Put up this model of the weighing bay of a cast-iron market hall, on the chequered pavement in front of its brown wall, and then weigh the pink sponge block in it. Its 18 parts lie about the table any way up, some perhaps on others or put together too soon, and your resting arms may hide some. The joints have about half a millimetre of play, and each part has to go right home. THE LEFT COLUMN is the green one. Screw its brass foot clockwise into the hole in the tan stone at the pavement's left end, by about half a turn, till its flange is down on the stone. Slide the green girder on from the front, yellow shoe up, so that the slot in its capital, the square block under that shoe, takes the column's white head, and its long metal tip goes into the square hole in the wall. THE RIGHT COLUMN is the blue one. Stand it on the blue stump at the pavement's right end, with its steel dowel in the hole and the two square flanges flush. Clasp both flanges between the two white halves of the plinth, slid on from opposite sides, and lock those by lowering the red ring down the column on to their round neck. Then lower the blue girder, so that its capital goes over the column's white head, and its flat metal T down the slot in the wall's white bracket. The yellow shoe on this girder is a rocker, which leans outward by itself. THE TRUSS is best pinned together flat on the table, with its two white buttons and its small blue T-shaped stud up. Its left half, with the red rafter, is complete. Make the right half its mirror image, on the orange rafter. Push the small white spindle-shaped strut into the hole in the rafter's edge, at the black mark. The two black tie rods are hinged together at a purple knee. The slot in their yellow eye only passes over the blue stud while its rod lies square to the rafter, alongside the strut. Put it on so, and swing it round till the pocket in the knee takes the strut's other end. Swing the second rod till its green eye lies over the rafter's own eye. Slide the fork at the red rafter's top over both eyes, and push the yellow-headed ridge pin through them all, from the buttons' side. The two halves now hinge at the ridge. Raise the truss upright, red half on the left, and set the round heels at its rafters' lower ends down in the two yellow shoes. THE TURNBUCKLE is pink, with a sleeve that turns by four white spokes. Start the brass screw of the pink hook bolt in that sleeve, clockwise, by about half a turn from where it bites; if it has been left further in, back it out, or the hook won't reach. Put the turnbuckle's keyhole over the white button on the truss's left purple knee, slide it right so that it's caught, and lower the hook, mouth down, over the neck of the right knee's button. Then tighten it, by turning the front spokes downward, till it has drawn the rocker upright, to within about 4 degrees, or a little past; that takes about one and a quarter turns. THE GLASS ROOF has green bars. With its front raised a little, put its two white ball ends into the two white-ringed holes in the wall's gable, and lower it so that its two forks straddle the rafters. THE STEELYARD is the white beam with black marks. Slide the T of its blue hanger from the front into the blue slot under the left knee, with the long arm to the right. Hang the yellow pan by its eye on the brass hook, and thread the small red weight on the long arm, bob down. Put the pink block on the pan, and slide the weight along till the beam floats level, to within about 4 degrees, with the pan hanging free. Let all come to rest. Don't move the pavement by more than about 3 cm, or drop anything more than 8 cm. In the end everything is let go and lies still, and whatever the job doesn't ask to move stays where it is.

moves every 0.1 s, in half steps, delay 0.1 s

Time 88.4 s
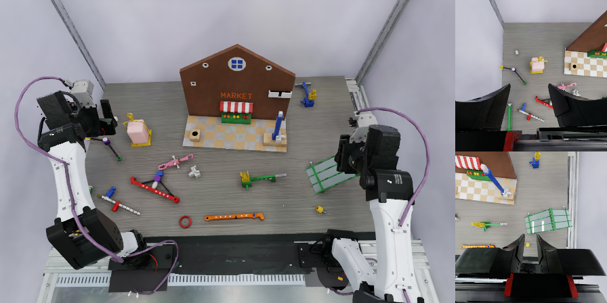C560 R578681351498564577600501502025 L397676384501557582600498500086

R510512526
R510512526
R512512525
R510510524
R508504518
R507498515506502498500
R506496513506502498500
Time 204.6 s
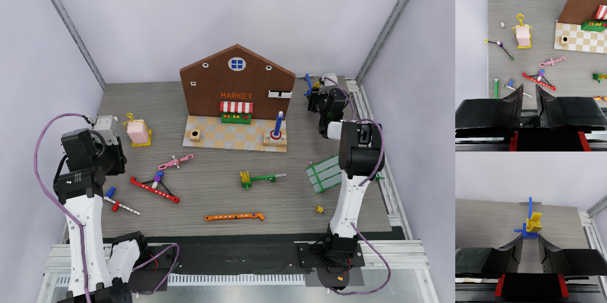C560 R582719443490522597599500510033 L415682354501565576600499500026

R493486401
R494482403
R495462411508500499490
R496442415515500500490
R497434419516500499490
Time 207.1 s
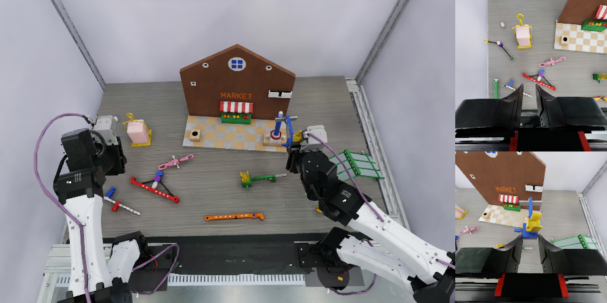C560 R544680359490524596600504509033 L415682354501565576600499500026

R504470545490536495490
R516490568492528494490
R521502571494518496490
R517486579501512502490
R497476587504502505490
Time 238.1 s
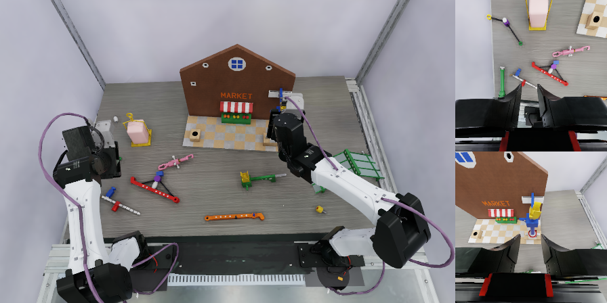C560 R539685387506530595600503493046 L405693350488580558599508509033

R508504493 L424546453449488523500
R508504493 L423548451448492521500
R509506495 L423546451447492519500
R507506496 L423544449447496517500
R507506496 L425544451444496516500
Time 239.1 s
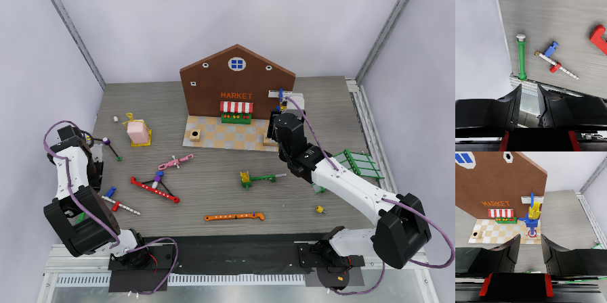C560 R539685387506530595600503492046 L379716337473596499596527506033

R505504496 L457520472471504507500
R503502497 L464516480481506506500
L467520483485504507500
L476518483487502504500
L484520482489502504500
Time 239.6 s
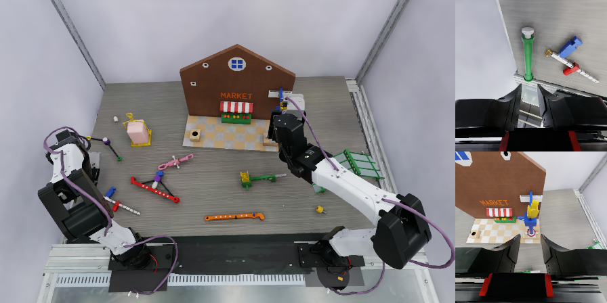C560 R540686387507530595600502491046 L373721334471595487595530501033

L489522478488502502500
L490522476489502499500
L493522477489502499500
L493522477489502499500
L495524478489502499500
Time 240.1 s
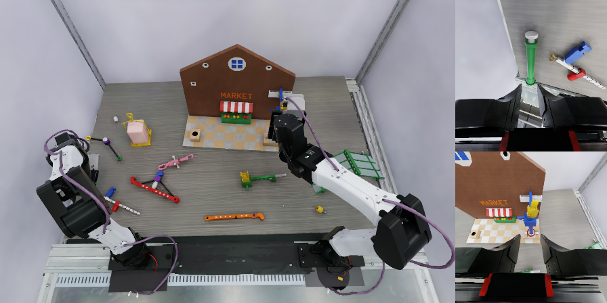C560 R540686386508530595600502491046 L370724334469594487595531501033

L495520478489502499500
L497514478489500499500
L500508479489500499500
L501506479489500499500
L501506479489500499500
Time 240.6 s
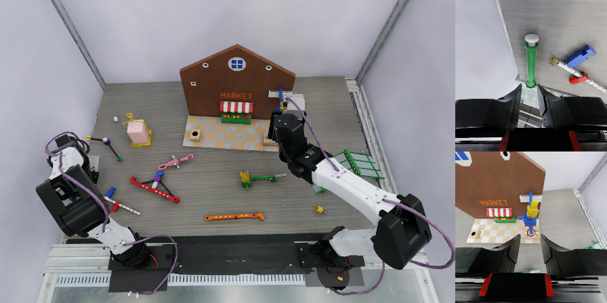C560 R540686386508530595600502491046 L370726334469594487595531500033

L503506478489500499500
L503504476489500499500
L503504476487500498500
L503504476487500498500
L503504476489500497500
L503504476489500499500
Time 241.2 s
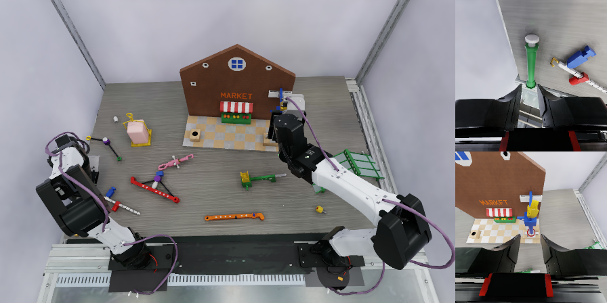C560 R540686386508530595600502491046 L370727334469594487595531500033

L503502478489500499500
L503502478489500499500
L503502478489500499500
L503502478489500499500
L503502478489500499500
L503502478489500499500
L504502480491502497500
L504502486493502498500
L505500488493500498500
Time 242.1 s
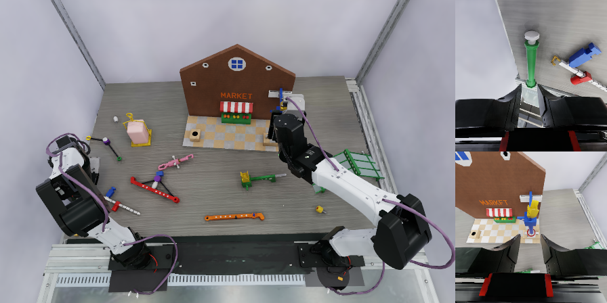C560 R540686386508530595600502491046 L369727333469594485595532500033

L503500491
L503500491
L504500492
L504500494
L504500494
L504500494
L504500494
L504502494
L503500495
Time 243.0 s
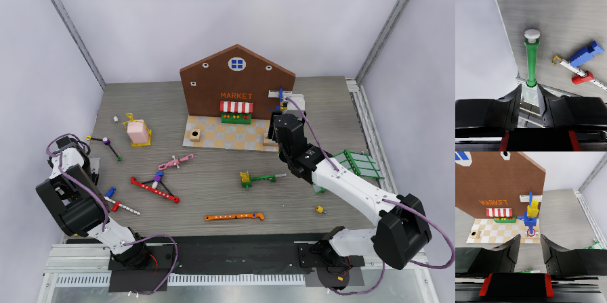C560 R540686386508530595600502491046 L369727332468593484595532499033

hold
hold
hold
hold
L497514499501502497500
L493526498
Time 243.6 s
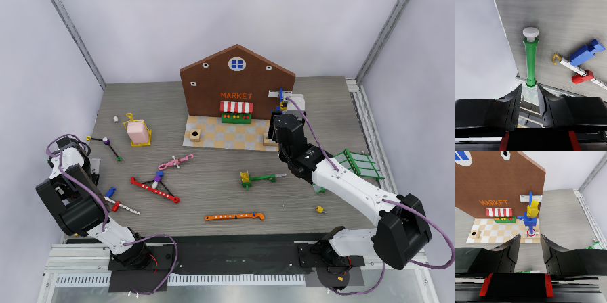C560 R540686386508530595600502491046 L370727331469593483595531499033

L493528498504504499500
L490532501504504499500
L489528510508504499500
L487522513509504501500
L491522511508502499500
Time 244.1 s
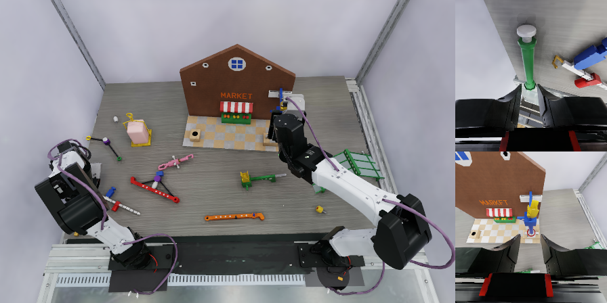C560 R540686386508530595600502491046 L369731329470594481595530498033

L491522511508502499500
L493520511506502500500
L493522511506502500500
L493522511506502500500
L493518511506502500500
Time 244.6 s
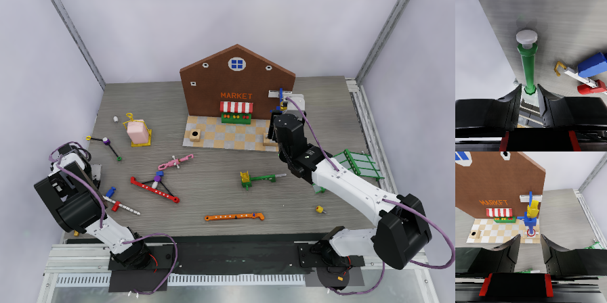C560 R540686386508530595600502491046 L368734329469593482595531497033

L494514508506502500500
L496510508506502498500
L497506509506502498500
L497506509506502498500
L497506509506502498500
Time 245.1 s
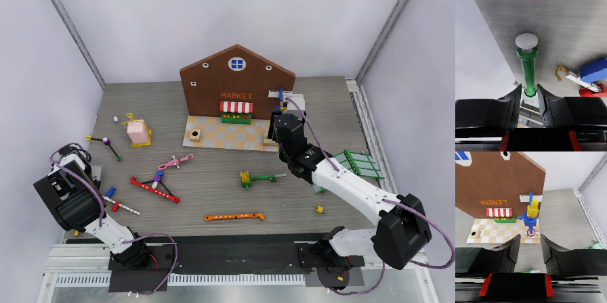C560 R540686386508530595600502491046 L367736329469593482595531497033

L497506509506502500500
L497504509508502499500
L499504511508502499500
L499504509506502498500
L499504509506500498500
L499504511506500498500
L499504511506500498500
L499504511506500498500
L499502511508500499500
L499502511508500499500
L499502509506500500500
L499502509506500500500
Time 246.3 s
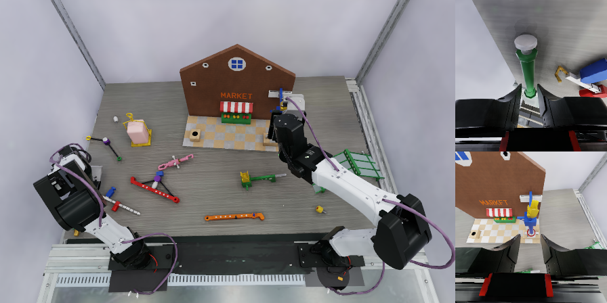C560 R540686386508530595600502491046 L367736329470594482595530497033

L499502509506500500500
L499502509506500500500
L499502509506500500500
L499502509
L499502509
L498500507
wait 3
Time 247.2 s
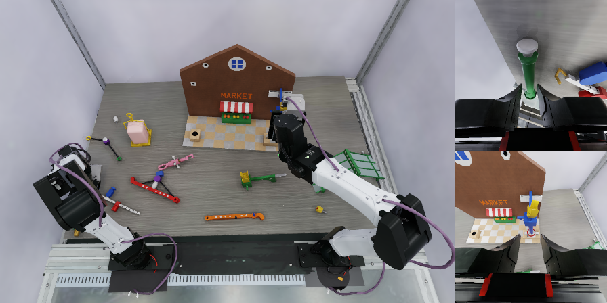C560 R540686386508530595600502491046 L367736330470594484595530498033

hold
hold
L500498500500502500466
L500498500500502500466
L500498500500502500479
L502498499500500500481
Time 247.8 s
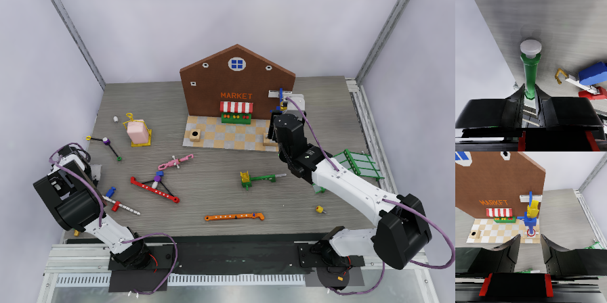C560 R540686386508530595600502491046 L367737330470594484595530498019

L502498499500500500481
L502498499500500500481
L502460499
L502420499
L508386506503502503490
L513364515505502509490
L540394525508504518490
L564430534507504523490
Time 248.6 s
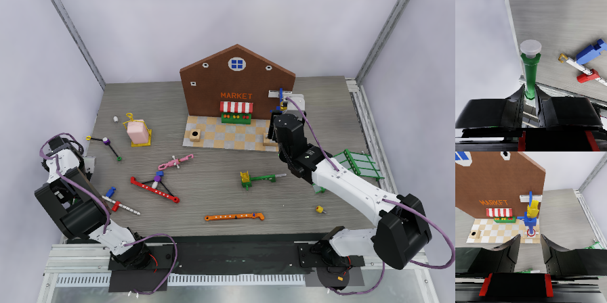C560 R540686386508530595600502491046 L367723333467594490594533498019

L570462534506502525490
L567474533511496528490
L559478534516492531490
L550476532519490532490
L551472542526490534490
